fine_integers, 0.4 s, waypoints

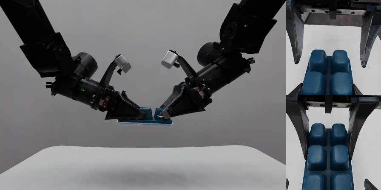R 349 -46 152, 2 83 -56, 100 -3 -1, 88. L 352 5 149, -3 -93 -36, -100 2 4, 55. Camera -47 -2 204, 100 1 -4, 1 -100 -1
34917,-4580,15187,-16548,-16067,-8756,8754,35181,493,14863,14720,-14619,9663,5472

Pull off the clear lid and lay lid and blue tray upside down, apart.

35075,-2240,13461,-16624,-15945,-8711,8786,35166,419,14980,14586,-14714,9798,3606
